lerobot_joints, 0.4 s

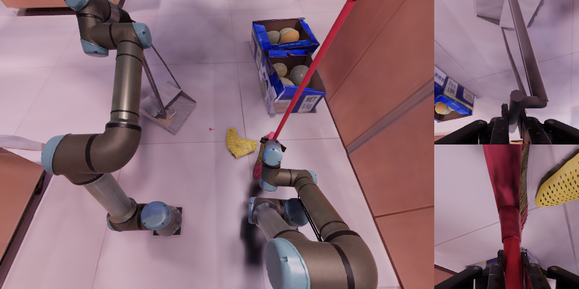R joints 84 -116 155 -171 -104 19, 371 -272 189, 63 -29 -72, 46 88 4, 21. L joints 90 -74 56 -115 -106 16, 741 366 587, 66 -26 -71, 37 93 0, 13. Camera -123 37 1065, 48 0 -87, -2 -100 -1
{"right_j1.pos": 84.3, "right_j2.pos": -116.0, "right_j3.pos": 154.7, "right_j4.pos": -171.2, "right_j5.pos": -103.9, "right_j6.pos": 18.6, "right_grip.pos": 24, "left_j1.pos": 89.9, "left_j2.pos": -73.7, "left_j3.pos": 55.6, "left_j4.pos": -115.4, "left_j5.pos": -105.6, "left_j6.pos": 15.9, "left_grip.pos": 15}

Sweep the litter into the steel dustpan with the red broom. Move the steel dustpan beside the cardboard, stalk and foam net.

{"right_j1.pos": 86.8, "right_j2.pos": -111.7, "right_j3.pos": 155.6, "right_j4.pos": -175.8, "right_j5.pos": -105.2, "right_j6.pos": 20.8, "right_grip.pos": 0, "left_j1.pos": 88.5, "left_j2.pos": -77.9, "left_j3.pos": 61.2, "left_j4.pos": -117.2, "left_j5.pos": -104.3, "left_j6.pos": 14.5, "left_grip.pos": 0}
